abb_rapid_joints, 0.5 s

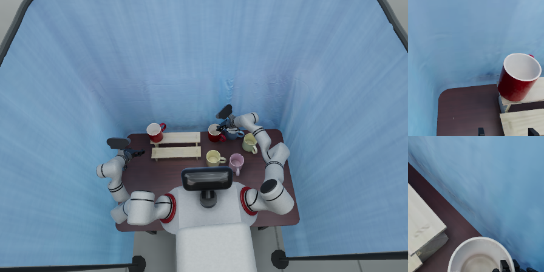R joints 53 100 -99 -52 -121 -61 152, 522 -107 128, 39 39 -84, 71 -70 0, 6. L joints -9 -107 48 122 134 108 -164, 356 352 230, 61 -11 -79, -17 -99 0, 62. Camera -191 22 1387, 46 -3 -89, -7 -100 -1
T_ROB_R: MoveAbsJ [53.1,100.4,-99.1,-52.0,-121.3,-61.4,152.3], vmax, fine, tool0;
T_ROB_R: g_MoveTo 6.4;
T_ROB_L: MoveAbsJ [-8.6,-106.9,47.7,122.5,134.1,107.6,-163.7], vmax, fine, tool0;
T_ROB_L: g_MoveTo 62.0;

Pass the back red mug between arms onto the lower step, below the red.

T_ROB_R: MoveAbsJ [53.2,100.1,-98.8,-52.6,-121.2,-61.7,152.6], vmax, fine, tool0;
T_ROB_R: g_MoveTo 0.0;
T_ROB_L: g_MoveTo 62.8;
